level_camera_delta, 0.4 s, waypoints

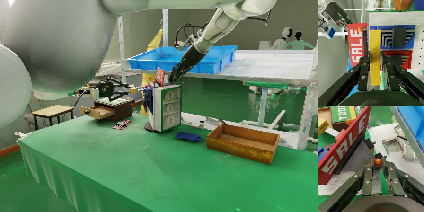R 67 174 1054, -44 65 61, 78 -6 63, 16. L -133 213 1012, 100 -1 0, 1 100 1, 20. Camera 422, 0 28 96, 100 0 0

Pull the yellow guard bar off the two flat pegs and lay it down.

R502498502501501500499 L495501498500500500489
